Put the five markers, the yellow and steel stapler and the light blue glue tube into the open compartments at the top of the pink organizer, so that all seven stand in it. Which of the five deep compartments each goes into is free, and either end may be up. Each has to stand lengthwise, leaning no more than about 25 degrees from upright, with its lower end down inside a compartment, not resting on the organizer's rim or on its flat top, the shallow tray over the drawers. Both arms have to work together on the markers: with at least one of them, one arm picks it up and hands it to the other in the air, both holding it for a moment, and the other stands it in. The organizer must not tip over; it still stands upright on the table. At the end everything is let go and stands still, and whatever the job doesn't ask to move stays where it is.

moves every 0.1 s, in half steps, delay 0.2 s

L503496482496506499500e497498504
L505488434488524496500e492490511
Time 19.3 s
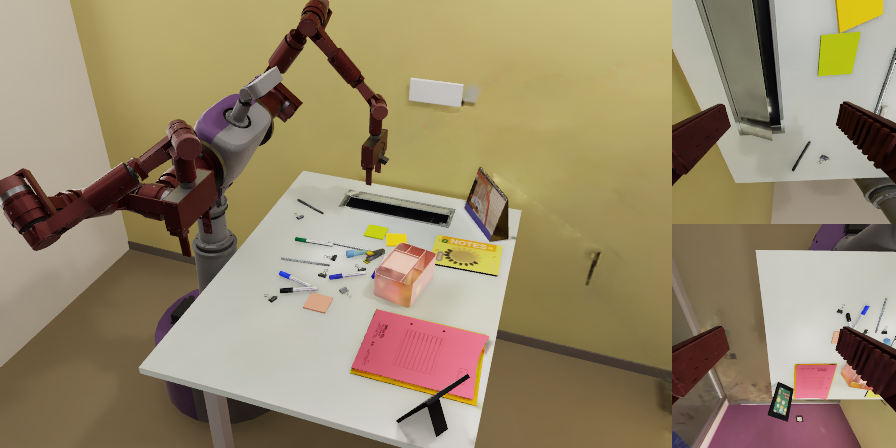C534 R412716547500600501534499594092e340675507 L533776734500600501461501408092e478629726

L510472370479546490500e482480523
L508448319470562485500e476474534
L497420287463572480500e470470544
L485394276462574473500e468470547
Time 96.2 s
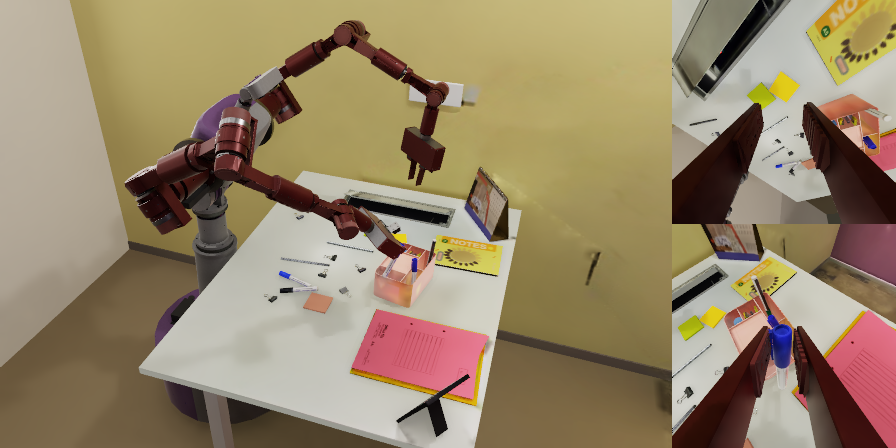C534 R548763604562570536541510409018e440653541 L566756692487599501554508416033e506642737

R503498496
R502498498
hold
hold
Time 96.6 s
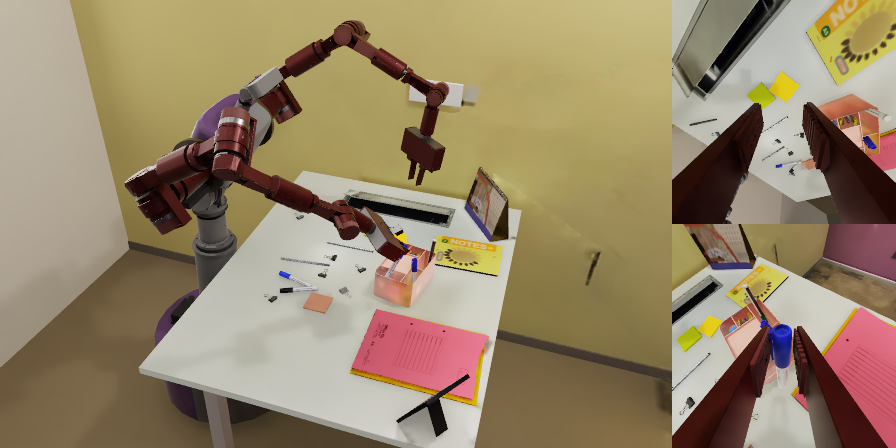C534 R550762602564569534536512408018e439653541 L566756692487599501554508416033e506642737

hold
hold
R504498499503500492504
R508500499509500483500
R510504500513500474500
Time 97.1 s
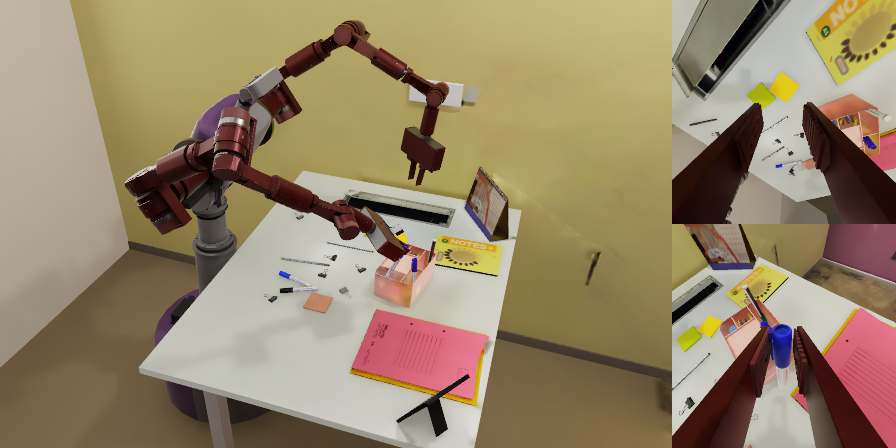C534 R550761602565568534536512408018e439654540 L566756692487599501554508416033e506642737

R511506498516500468500
R511506498518500466500
R511506498517500468500
R511508498516500466500e512588455
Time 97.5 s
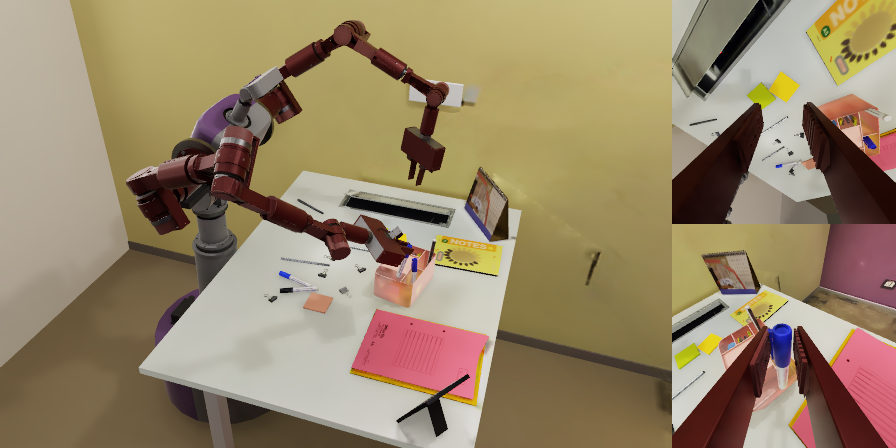C534 R553761601577549540539513409018e439663531 L566756692487599501554508416033e506642737

R512510498516500466500e514594466
R506520501509500481500
R500526498505502495500
R500526500
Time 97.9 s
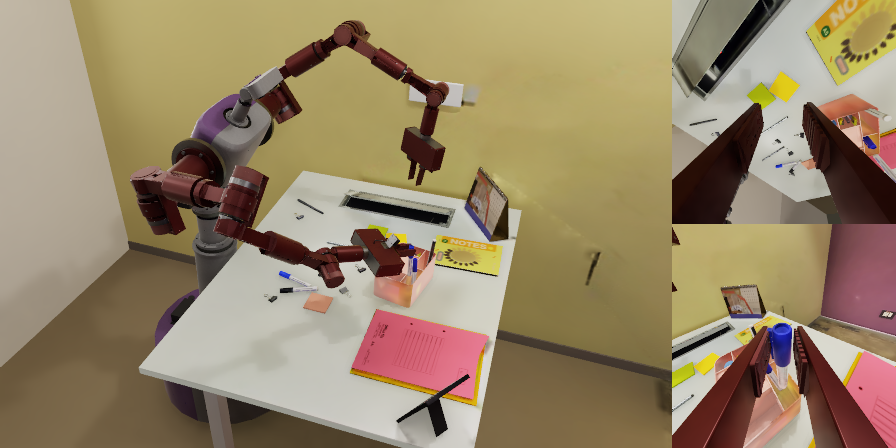C534 R555763602586526545543513410018e441681522 L566756692487599501554508416033e506642737

R500528500
R500530500
R500530502
R500528502
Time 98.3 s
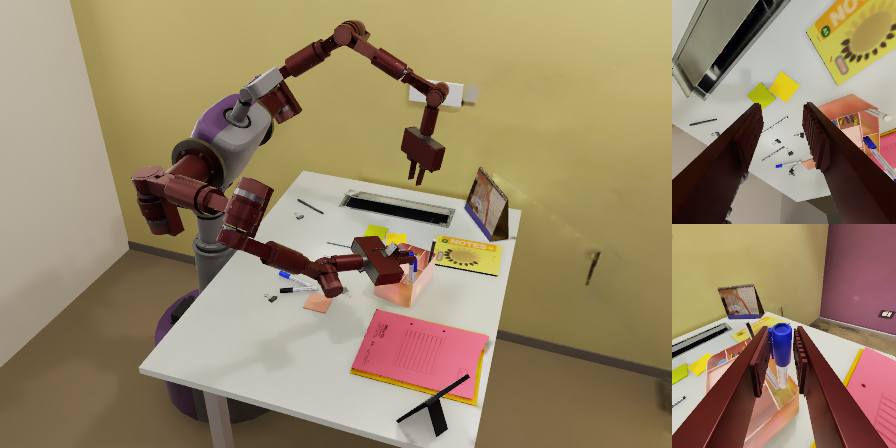C534 R555768601587524544542514410018e443687521 L566756692487599501554508416033e506642737

R498530500
R498528500
R500528502
R500530502
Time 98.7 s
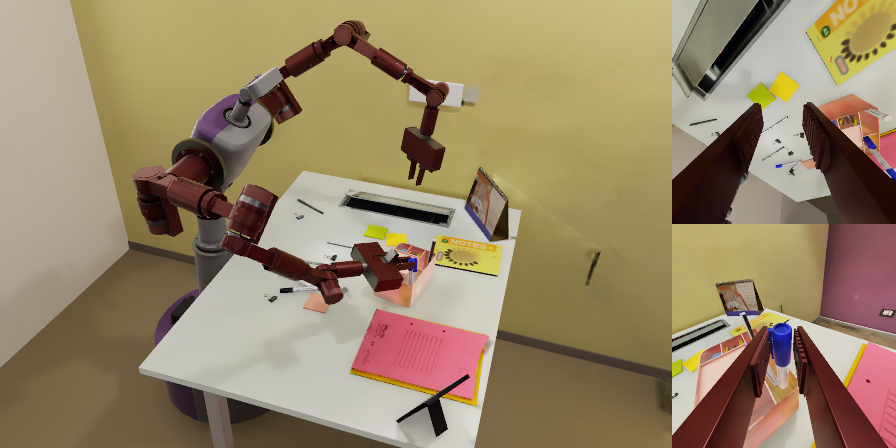C534 R555774601587524544542514410018e445692521 L566756692487599501554508416033e506642737

R500530502
R500528500
R498530502
R498530502
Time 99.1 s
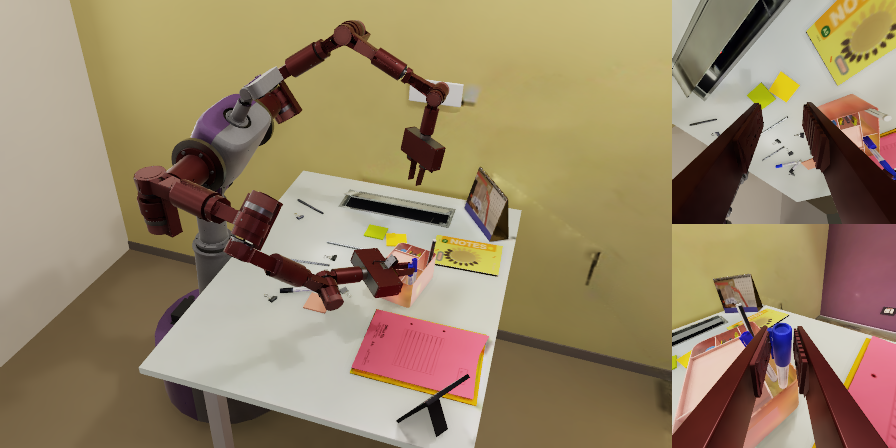C534 R556780601587524544542514410018e446696522 L566756692487599501554508416033e506642737

R500530502
R500524500
R500518500
R500514502
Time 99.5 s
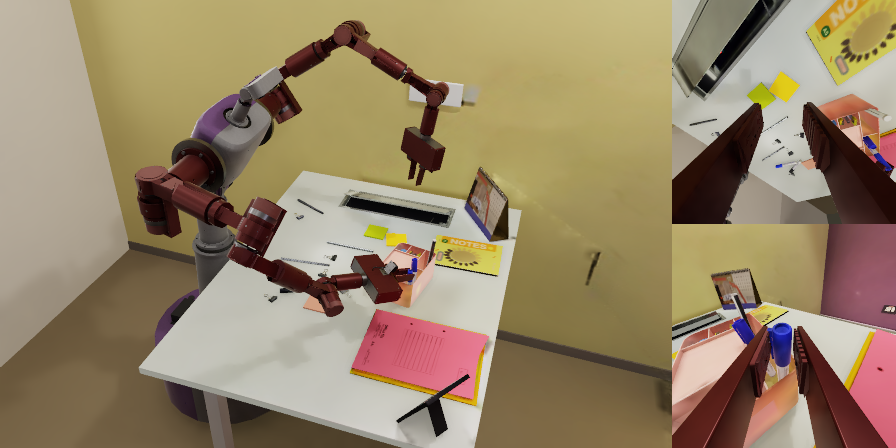C534 R556786601587524544542514410018e448701523 L566756692487599501554508416033e506642737

R500508502500498500517
R498502500500498500517
R500500500498500500506
hold
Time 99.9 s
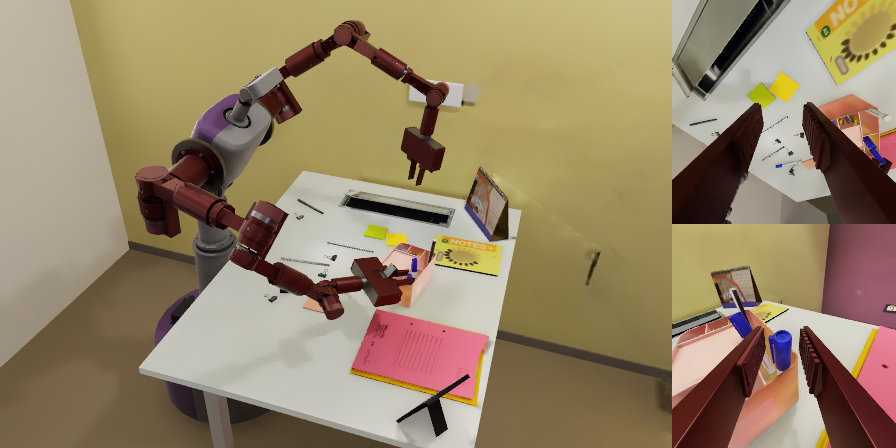C534 R556787601586523545542514411031e448702523 L566756692487599501554508416033e506642737

hold
hold
R498488498
R497476495
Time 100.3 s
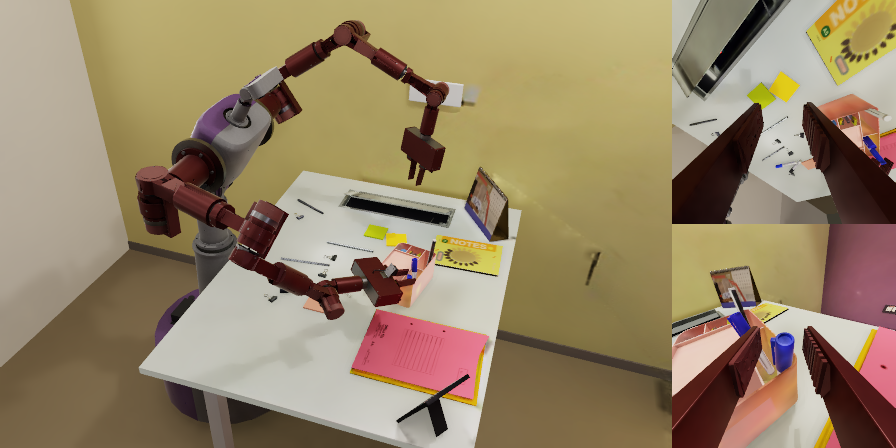C534 R556787601586523544542514410034e448702523 L566756692487599501554508416033e506642737

R499470494
R499472494
R499472496
R499476496
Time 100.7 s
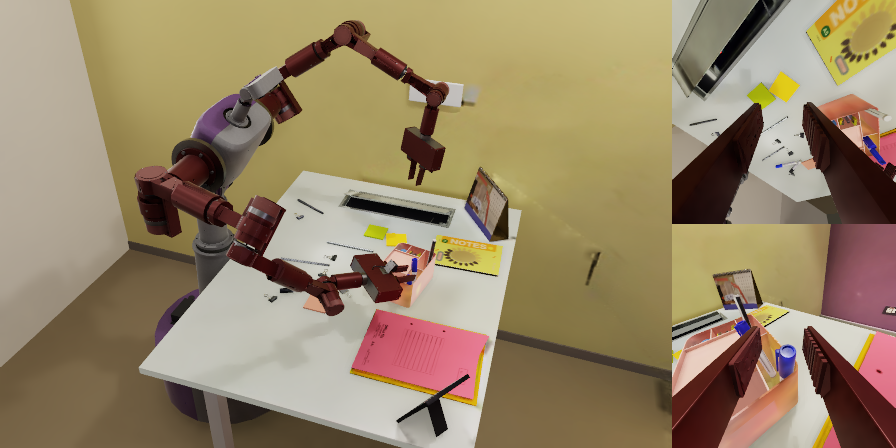C534 R555783601586524545543513411034e447698522 L566756692487599501554508416033e506642737

R497482495494500513500
R495486495487500528500
R495480495484500532500
R492480497484500534500
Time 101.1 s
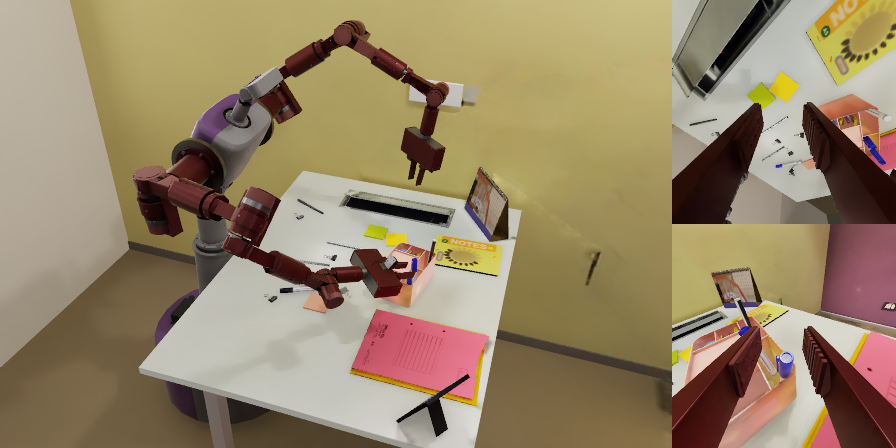C534 R555779599584531544541514410034e445690522 L566756692487599501554508416033e506642737

R492482497484500534500
R492482499484500532500
R496488499491500519500
R502492500
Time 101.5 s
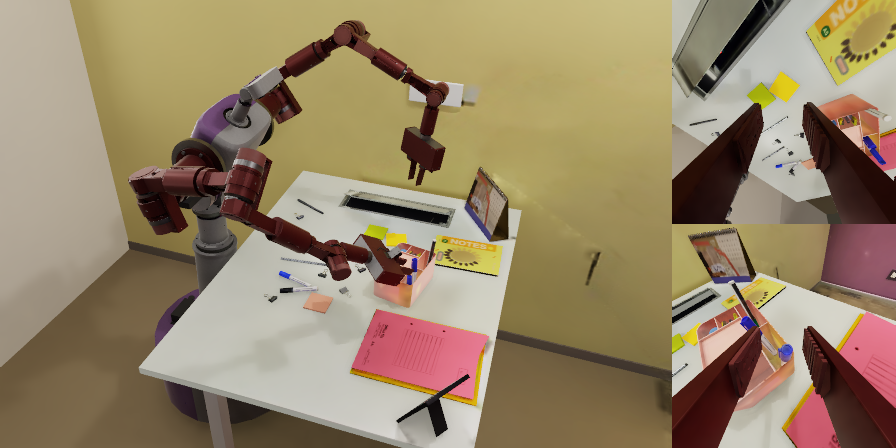C534 R552776599573556539538514409034e444672530 L566756692487599501554508416033e506642737

hold
hold
hold
hold
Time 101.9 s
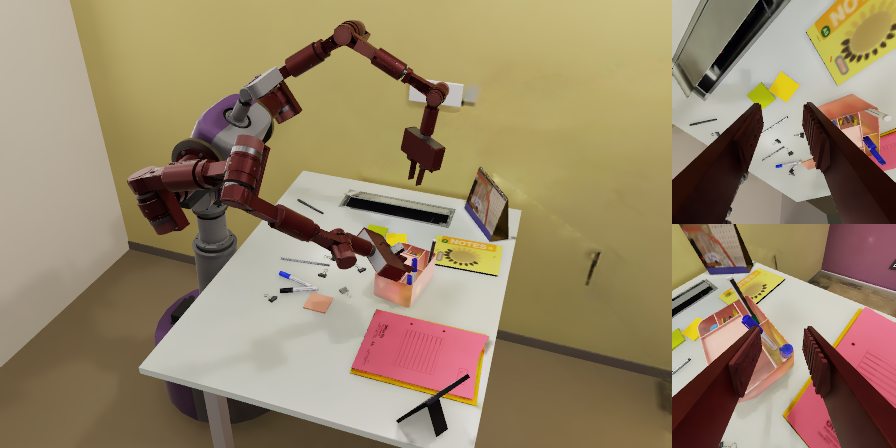C534 R553775599570561537538513408034e444667533 L566756692487599501554508416033e506642737

R493504507498496500500e502498502
R477512527490486500500e503496507
R455520553480470499500e506494513
R429530575473458502500e507492517
R406538586464444498500e510488524
R385544592458434497500e513484533
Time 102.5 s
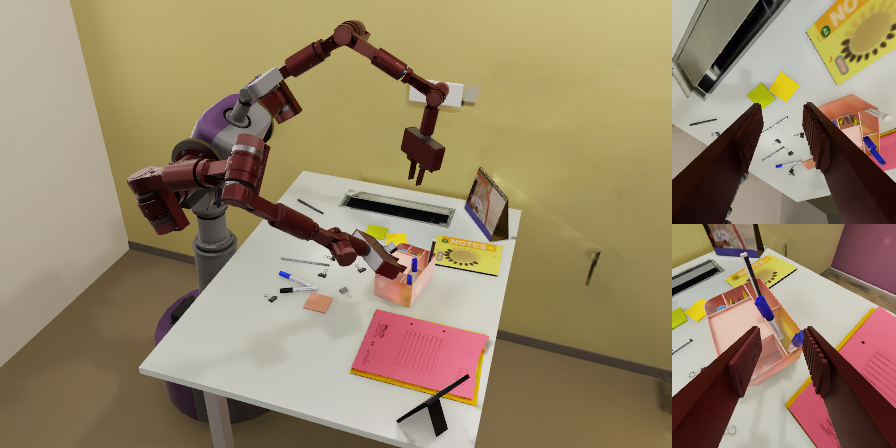C534 R545779605564565541550504414034e445666535 L566756692487599501554508416033e506642737

R365550589456426497500e514482537
R355550579451414492500e512484537
R345550563451410492500e512484538
R342548544449404487500e511482542
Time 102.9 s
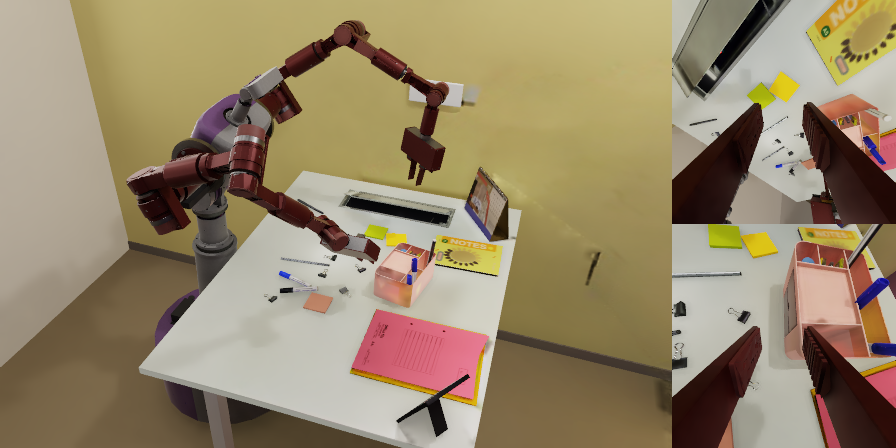C534 R520788624543578546586479454034e447663541 L566756692487599501554508416033e506642737

R346546525449400487500e511482544
R355540506452398486500e511484544
R368534488454400484500e509484544
R385526475456402484500e507484544
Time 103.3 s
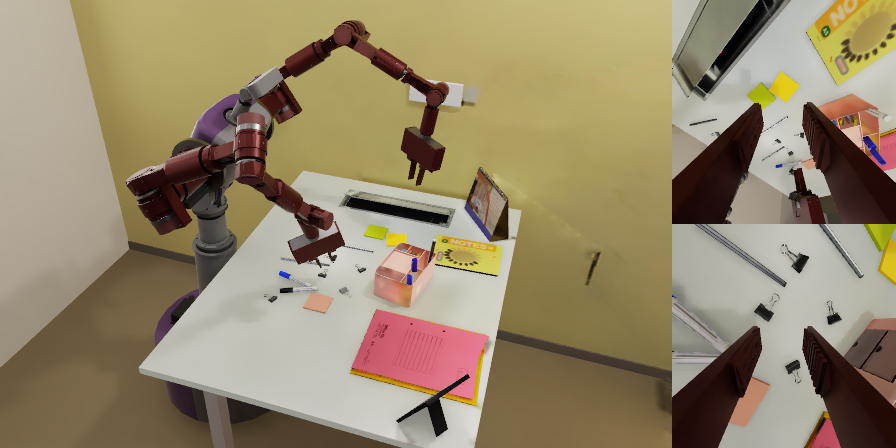C534 R487799632519591536589468533034e450660550 L566756692487599501554508416033e506642737

R404520466460406485500e505486541
R425514463465414488500e504488537
R441508464469424489500e504488535
R455504466473434489500e503490531
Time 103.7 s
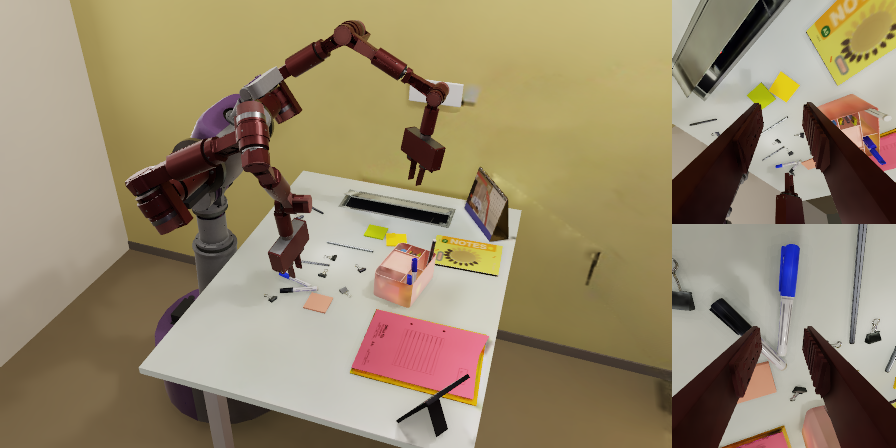C534 R464804626510598516539481590034e451657558 L566756692487599501554508416033e506642737

R470502473479446492500e502494525
R481500481485462493500e501496518
R490500488490478496500e500498512
R497500495496492499500e501498504
